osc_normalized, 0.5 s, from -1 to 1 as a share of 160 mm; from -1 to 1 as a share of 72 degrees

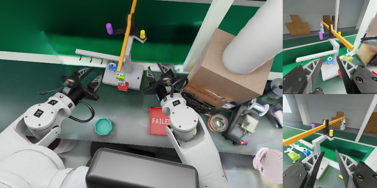R 407 18 260, 81 48 -34, 51 -86 2, 37. L 343 225 266, 88 -29 -39, -31 -95 0, 41. Camera 107 6 907, 27 5 -96, 20 -98 0

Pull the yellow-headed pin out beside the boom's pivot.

[0.495, 0.254, 0.066, 0.032, -0.041, -0.073, 0.12, 0.736, 0.051, 0.100, 0.021, 0.083, -0.098, -0.01]
